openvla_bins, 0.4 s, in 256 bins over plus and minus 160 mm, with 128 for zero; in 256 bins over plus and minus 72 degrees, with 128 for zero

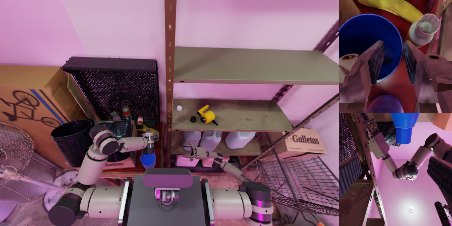R 100 278 997, -95 -20 -23, -1 78 -63, 75. L -166 197 1106, -12 22 97, 98 -13 15, 24. Camera 1147, 3 -62 -78

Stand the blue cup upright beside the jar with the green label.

128 128 128 128 128 128 254 129 103 89 128 128 128 89
